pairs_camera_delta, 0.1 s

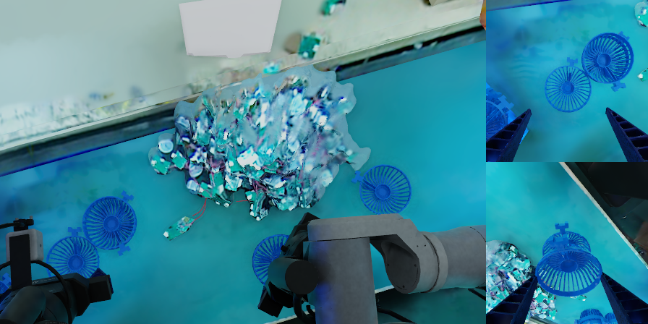R 59 154 925, -10 15 98, -47 87 -18, 85. L -273 176 919, -6 -20 98, 98 -17 3, 103. Camera 1024, 0 -20 -98

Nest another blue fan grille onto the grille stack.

R: position x=-2 y=+0 z=+7 rotation rx=+0.8 ry=+0.0 rz=+3.7 grip=-12 | L: position x=+0 y=+0 z=+0 rotation rx=-0.1 ry=+0.0 rz=+0.0 grip=+1
